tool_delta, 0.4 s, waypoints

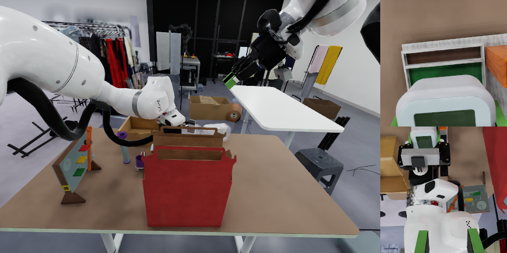R 133 127 533, -64 77 2, -3 0 -100, 40. L -55 475 593, 14 99 0, 1 0 -100, 74. Camera 532, 3 49 87, 100 -6 0

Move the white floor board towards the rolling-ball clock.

R500500500500500500501 L497500517500500500459
